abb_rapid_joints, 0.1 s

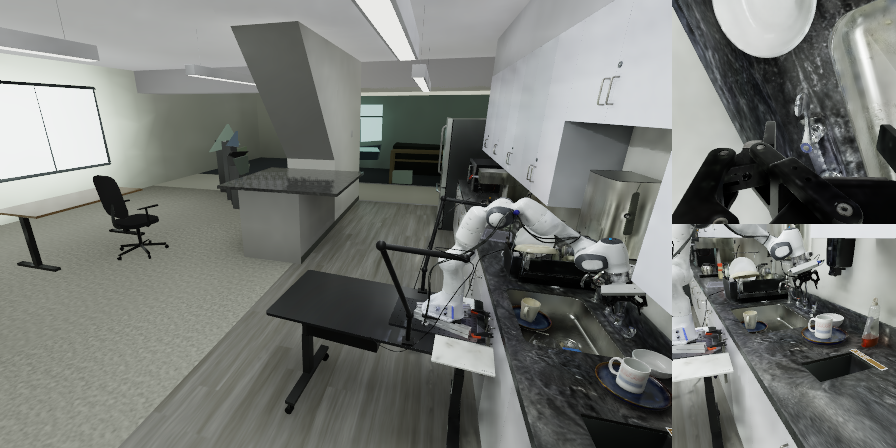R joints -27 17 17 -109 2 146 -87, 699 -122 320, 37 3 -93, -89 31 -34, 79. Camera -16 -1718 1137, -34 88 -32, 93 36 0
MoveAbsJ [-26.9,17.1,16.7,-108.5,2.1,146.1,-86.8], vmax, fine, tool0;
g_MoveTo 79.5;

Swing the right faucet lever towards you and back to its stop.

Stop;
